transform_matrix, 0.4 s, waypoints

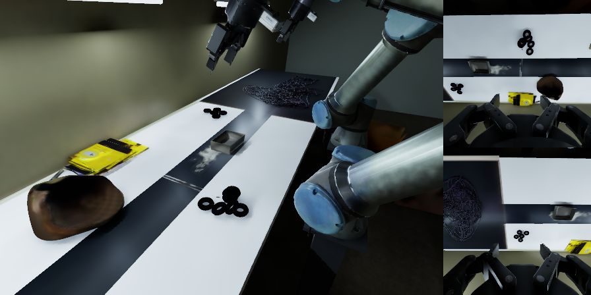R 393 -342 417, 45 -1 -89, 0 100 -1, 88. L 367 313 420, 47 -2 -88, 1 100 -2, 87. Camera 67 858 536, 41 -76 -50, -88 -47 0
right matrix: -0.893 0.003 0.451 0.393 -0.003 1.000 -0.013 -0.342 -0.451 -0.012 -0.893 0.417; gripper: 0.088
left matrix: -0.883 0.014 0.469 0.367 0.005 1.000 -0.021 0.313 -0.469 -0.016 -0.883 0.420; gripper: 0.087

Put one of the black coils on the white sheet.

right matrix: -0.967 -0.020 0.253 0.521 -0.009 0.999 0.044 -0.370 -0.254 0.040 -0.966 0.331
